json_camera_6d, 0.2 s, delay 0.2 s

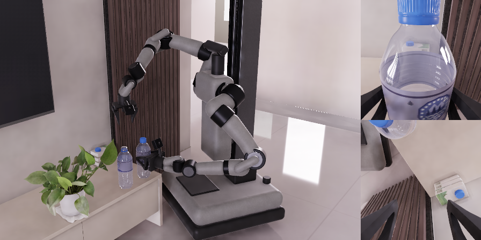R -256 6 1910, 0 92 40, -93 15 -33, 61. L -172 169 1898, -79 -20 58, 61 -27 74, 64. Base. Camera 913, 0 -94 -34
{"right": {"position": [-0.256, 0.006, 1.910], "rotation": [0.360, 0.372, -0.855, -0.933, 0.146, -0.329], "gripper": 0.061}, "left": {"position": [-0.172, 0.169, 1.898], "rotation": [-0.009, -0.941, -0.338, 0.610, -0.273, 0.744], "gripper": 0.064}, "base": [0.000, 0.000, 0.000]}

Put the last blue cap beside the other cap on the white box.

{"right": {"position": [-0.221, 0.009, 1.882], "rotation": [0.174, 0.369, -0.913, -0.985, 0.067, -0.160], "gripper": 0.062}, "left": {"position": [-0.172, 0.169, 1.899], "rotation": [-0.011, -0.941, -0.337, 0.610, -0.274, 0.744], "gripper": 0.053}, "base": [0.000, 0.000, 0.000]}
